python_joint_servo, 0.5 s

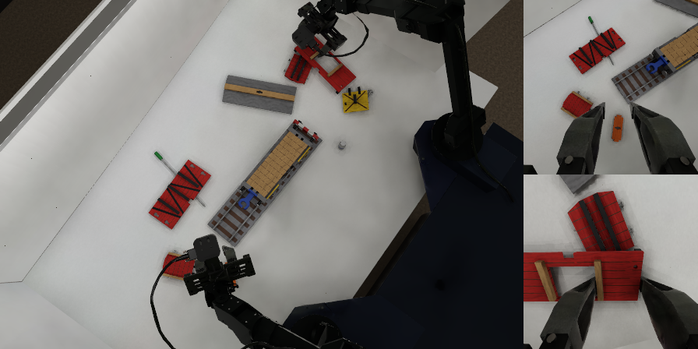R joints -15 38 6 18 46 -106, 450 -357 18, 9 22 -97, 98 -18 5, 57. L joints 13 -14 57 -51 33 89, 298 273 161, 47 -33 -82, -58 -81 0, 36. Camera 177 251 1280, 13 -17 -98, -80 -60 0
right.servo_j([-0.268, 0.658, 0.099, 0.318, 0.807, -1.858])
right.gripper.move(0.057)
left.servo_j([0.223, -0.247, 0.992, -0.894, 0.576, 1.546])
left.gripper.move(0.036)

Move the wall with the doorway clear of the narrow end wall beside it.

right.servo_j([-0.266, 0.554, 0.078, 0.280, 0.931, -1.838])
right.gripper.move(0.015)
